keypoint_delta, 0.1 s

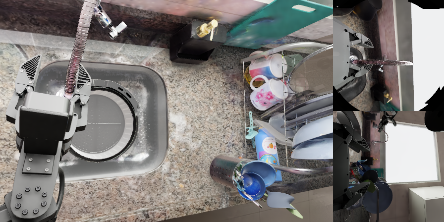R 517 476 -272, -9 -25 97, 100 0 9, 108. L 4 462 93, 13 54 83, 99 0 -15, 61. Camera 700, 41 91 4, 91 -41 0

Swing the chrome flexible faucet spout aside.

R509549507499530505499531505 L472499506485501505493500496
